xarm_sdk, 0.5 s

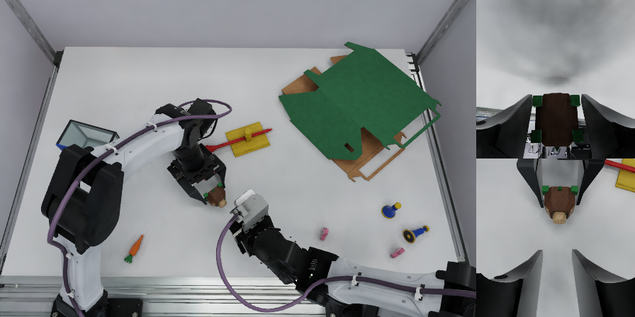R 196 -10 97, 69 58 -42, 65 -76 1, 36. L 286 59 38, -17 -18 -97, 63 -77 3, 53. Camera 1 -7 860, 42 0 -91, 1 -100 0
right.set_servo_cartesian([196.1, -9.9, 97.3, 179.0, -64.9, 41.2])
right.set_gripper_position(340)
left.set_servo_cartesian([286.2, 59.5, 38.2, 178.1, 13.9, 38.7])
left.set_gripper_position(498)

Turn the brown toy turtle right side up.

right.set_servo_cartesian([197.0, -9.9, 99.1, 178.6, -65.5, 41.3])
right.set_gripper_position(342)
left.set_servo_cartesian([276.7, 62.7, 47.0, 179.7, 16.8, 39.9])
left.set_gripper_position(109)
